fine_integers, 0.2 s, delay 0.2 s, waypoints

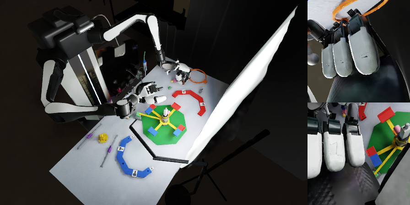R 480 126 316, 76 55 -33, 64 -64 42, 90, tips 35 125 70, 36 9 77, 23 74 8, 39 72 -5, 53 72 -17. L 416 472 37, 72 -26 -64, 33 94 -2, 22, tips 31 -96 71, 31 -48 73, 20 -74 9, 32 -73 -5, 47 -73 -20. Camera 792 -290 1024, -36 40 -84, 74 67 0
47970,12559,31630,-21255,-12930,-17616,8966,3533,12502,6967,3616,920,7734,2329,7368,815,3869,7185,-488,5264,7234,-1685,41607,47236,3739,3669,22468,-1972,2161,3076,-9636,7051,3089,-4773,7312,1950,-7385,886,3218,-7286,-460,4731,-7272,-1990

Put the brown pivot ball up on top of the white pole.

47969,12559,31626,-21227,-12957,-17696,9497,3542,12459,6970,3628,967,7735,2329,7368,815,3869,7185,-487,5264,7233,-1685,46026,45098,8290,5382,21347,-3329,0,3075,-9645,7054,3089,-4773,7312,1950,-7385,886,3212,-7286,-467,4729,-7272,-1991
